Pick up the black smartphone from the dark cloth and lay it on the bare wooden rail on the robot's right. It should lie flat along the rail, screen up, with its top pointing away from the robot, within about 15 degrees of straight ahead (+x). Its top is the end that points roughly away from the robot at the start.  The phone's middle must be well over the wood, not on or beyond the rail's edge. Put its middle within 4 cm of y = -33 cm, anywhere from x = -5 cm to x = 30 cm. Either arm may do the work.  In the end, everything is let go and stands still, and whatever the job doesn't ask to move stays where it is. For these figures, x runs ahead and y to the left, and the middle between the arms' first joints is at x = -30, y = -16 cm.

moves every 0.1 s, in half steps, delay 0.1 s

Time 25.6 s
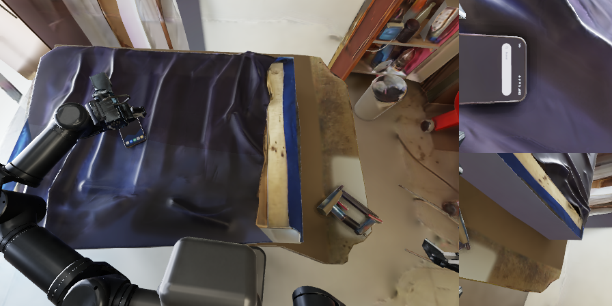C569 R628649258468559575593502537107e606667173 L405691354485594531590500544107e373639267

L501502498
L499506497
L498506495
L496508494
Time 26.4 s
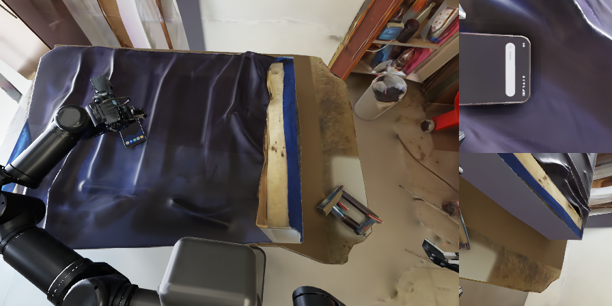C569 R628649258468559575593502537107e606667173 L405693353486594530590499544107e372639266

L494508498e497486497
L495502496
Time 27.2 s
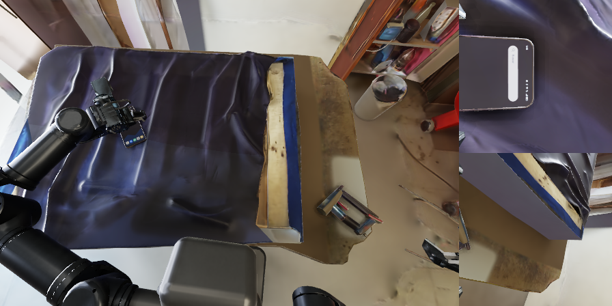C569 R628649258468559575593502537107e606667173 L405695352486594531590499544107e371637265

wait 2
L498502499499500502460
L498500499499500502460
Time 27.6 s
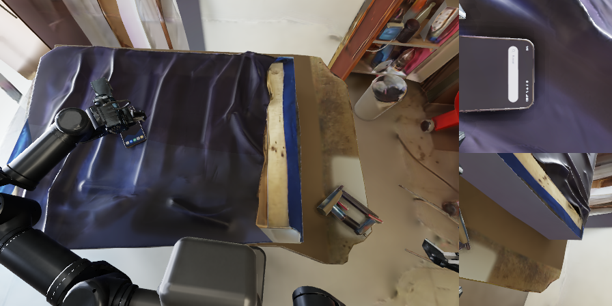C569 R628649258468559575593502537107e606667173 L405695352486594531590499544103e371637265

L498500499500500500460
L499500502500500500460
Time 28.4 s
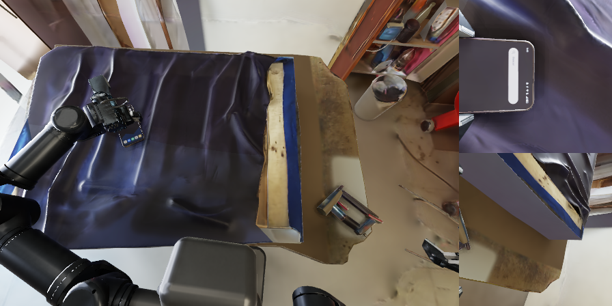C569 R628649258468559575593502537107e606667173 L404690351485594530591502542081e371636265

L538386502503532497490
L551392501503534497490
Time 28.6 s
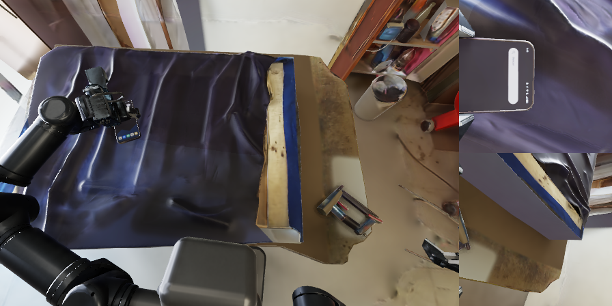C569 R628649258468559575593502537107e606667173 L407677351489594531596502529081e373632267

L535434503503520497490e514464512
L511472504e504478501
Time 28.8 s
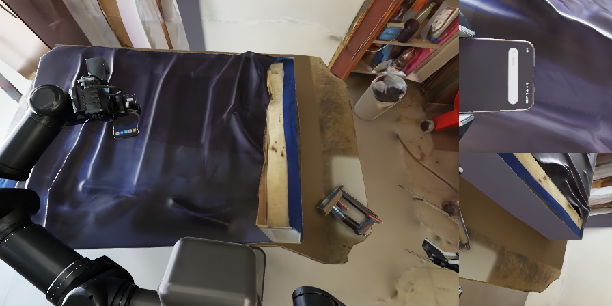C569 R628649258468559575593502537107e606667173 L412669351493594533598500520081e374629268

L498492499
L502494501
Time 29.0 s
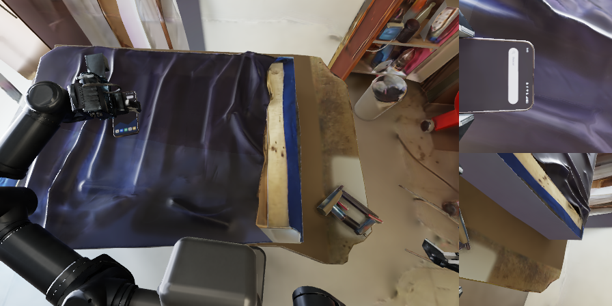C569 R628649258468559575593502537107e606667173 L412669351492594533598501521081e374628268

L503496499
L503496499
L503496499
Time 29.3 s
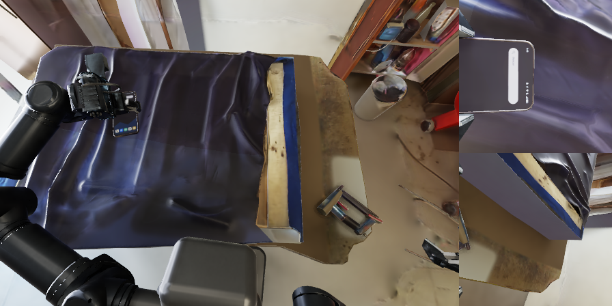C569 R628649258468559575593502537107e606667173 L412669351492594533598500521081e374628268

hold
hold
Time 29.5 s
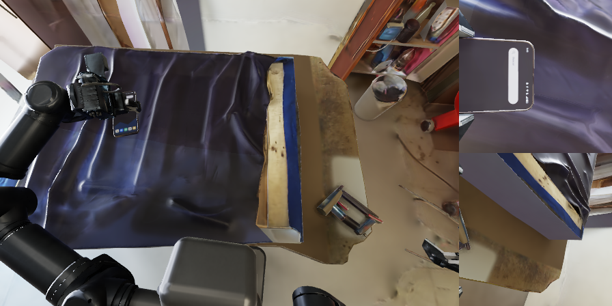C569 R628649258468559575593502537107e606667173 L412669351493594533598500521081e374628268

hold
L509500504e505500504
L537502511500502500490e515498517
L578506516501506503490e533496535
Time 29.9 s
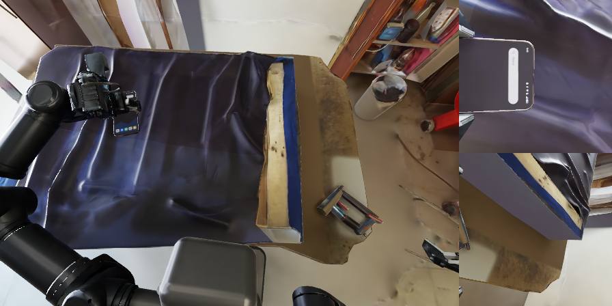C569 R628649258468559575593502537107e606667173 L415669352493594534598500521081e376628270

L615514519500510504490e551496551
L648520517500514506490e570496563
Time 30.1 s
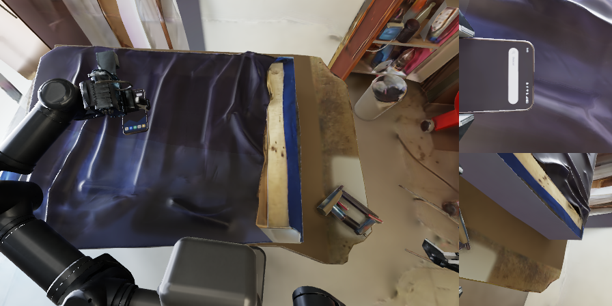C569 R628649258468559575593502537107e606667173 L423669354493594534598500519081e379627273

L676526508500516506490e584498569
L697534493502516505490e600500568
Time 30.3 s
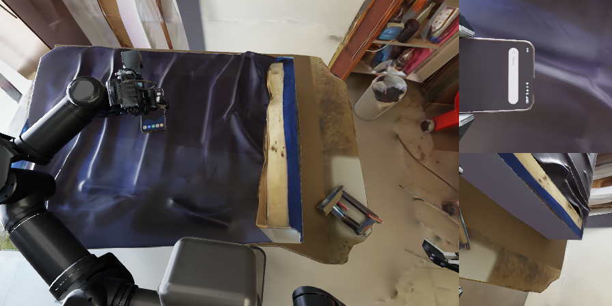C569 R628649258468559575593502537107e606667173 L439671355494594534599501515081e387627280

L711540473502518505490e613506563
L720544451501520503490e624510557
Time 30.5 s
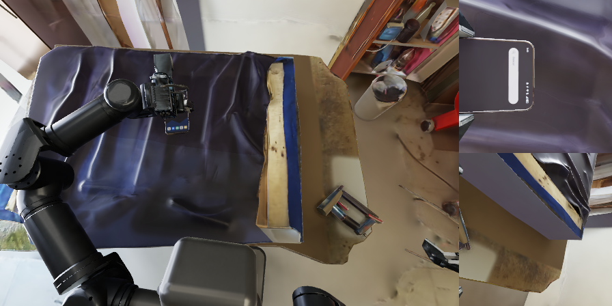C569 R628649258468559575593502537107e606667173 L466675353495594535600502509081e400627288

L721546428501520503490e630514546
L712546407502520501490e633516534
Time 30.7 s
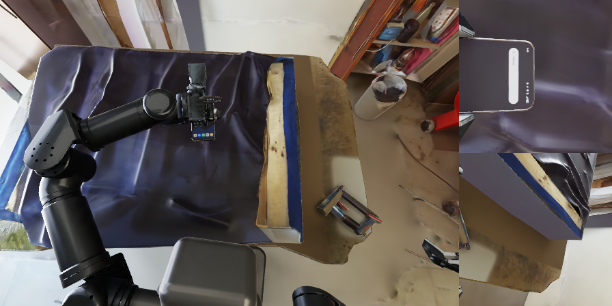C569 R628649258468559575593502537107e606667173 L483678348496594535600502504081e410628292

L698544390501520498490e630518520
L676542379499520497490e624520509
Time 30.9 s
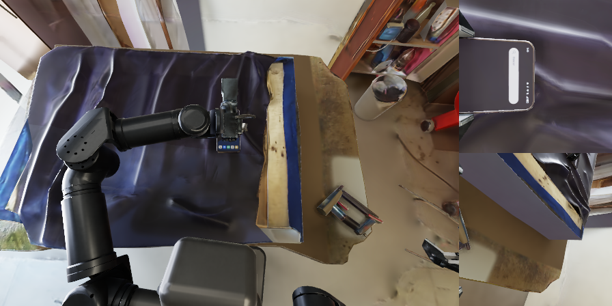C569 R628649258468559575593502537107e606667173 L505682338499594535600502498081e424629295

L653536377499518497490e615520499
L627530383499514497490e601520491
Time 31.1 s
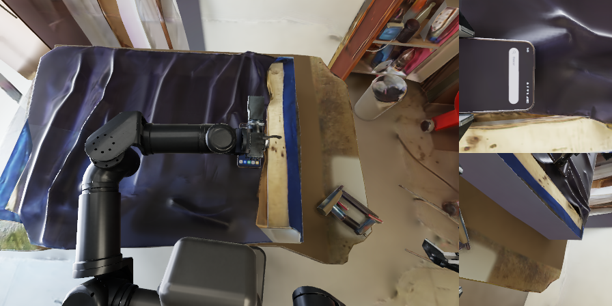C569 R628649258468559575593502537107e606667173 L526686322503594534600500491081e438632295

L598524397499512497490e582516488
L568518422501510498490e558512489
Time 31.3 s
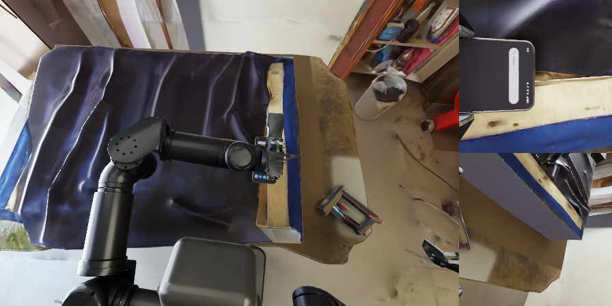C569 R628649258468559575593502537107e606667173 L534688314505594533599499488081e445633295

L540510456503506499490e535508493
L515504484e514504497
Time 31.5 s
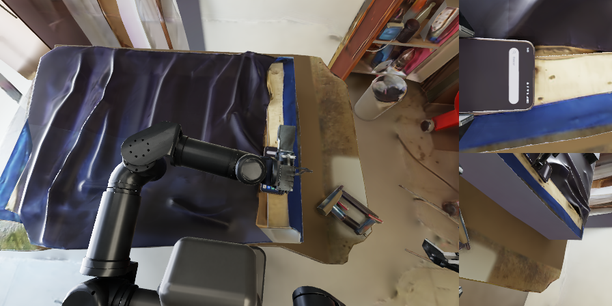C569 R628649258468559575593502537107e606667173 L541690306507594533599498484081e451634294

L504502500
hold
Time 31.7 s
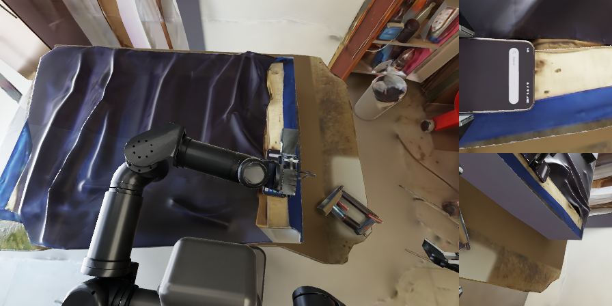C569 R628649258468559575593502537107e606667173 L541690305507594533599498484081e452634293

hold
hold
hold
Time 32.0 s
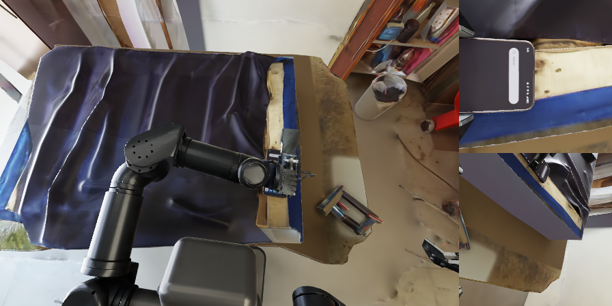C569 R628649258468559575593502537107e606667173 L541690305507594533599498484081e452634293

hold
hold
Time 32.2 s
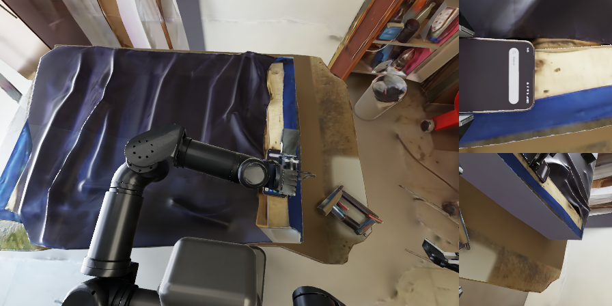C569 R628649258468559575593502537107e606667173 L541690305507594533599498484081e452634293

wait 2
L500502500
L500504500
L500506500
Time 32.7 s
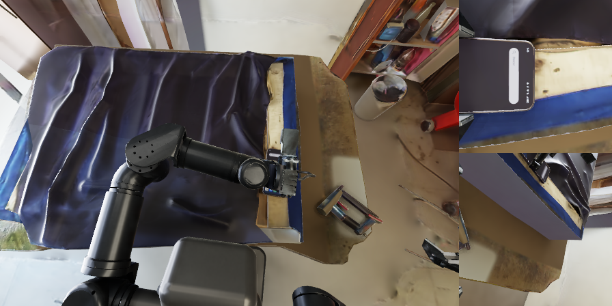C569 R628649258468559575593502537107e606667173 L541690306507594534599498484081e452634293

L500508500e501476498
L500508500e501474498
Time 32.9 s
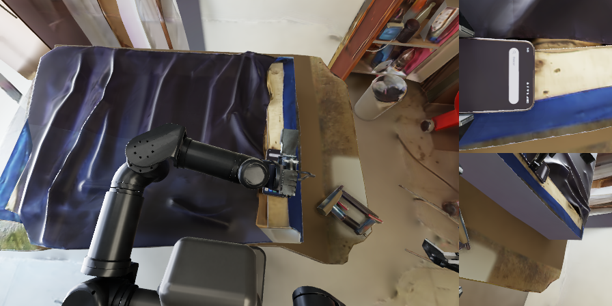C569 R628649258468559575593502537107e606667173 L542691306507594534599498484081e452634293

L496502499
L500504496
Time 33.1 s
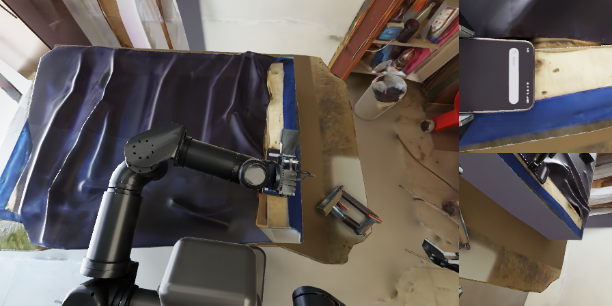C569 R628649258468559575593502537107e606667173 L541692306507594535599498484081e452631293

L500506494
L500506494
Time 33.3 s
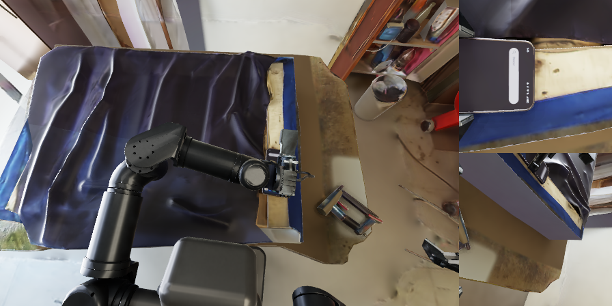C569 R628649258468559575593502537107e606667173 L541692306507594535599498484081e452631293

L500508496
L500508494
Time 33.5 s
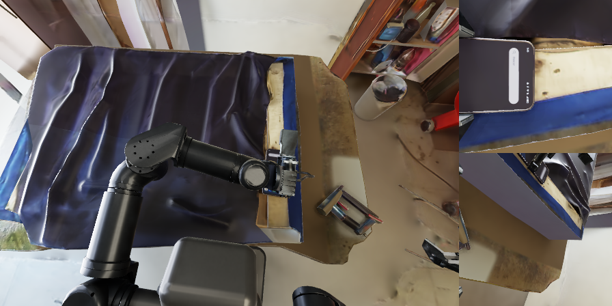C569 R628649258468559575593502537107e606667173 L541693306507594534599498484081e452632293

L500508496
L501508496
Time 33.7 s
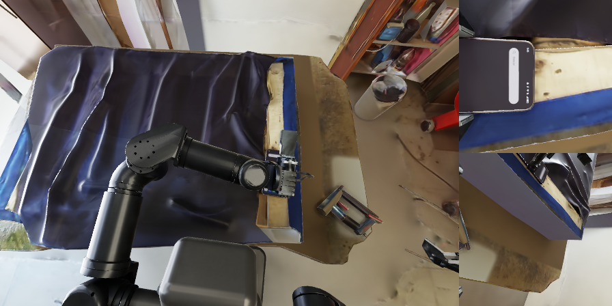C569 R628649258468559575593502537107e606667173 L541693306507594534599498485081e452632293

L501506496
L500500500
